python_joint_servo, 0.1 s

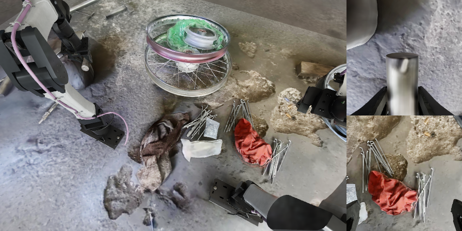R joints -13 76 90 -77 -6 -12, 284 -358 311, 46 0 -89, 0 -100 1, 90. L joints 41 85 76 -77 2 5, 207 481 191, 8 3 -100, 59 -81 3, 28. Camera -87 -87 714, 39 19 -90, 45 -89 0
right.servo_j([-0.229, 1.323, 1.575, -1.351, -0.100, -0.208])
right.gripper.move(0.090)
left.servo_j([0.714, 1.486, 1.332, -1.336, 0.036, 0.084])
left.gripper.move(0.028)

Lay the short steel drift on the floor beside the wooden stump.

left.servo_j([0.674, 1.446, 1.037, -1.017, 0.087, 0.406])
left.gripper.move(0.000)
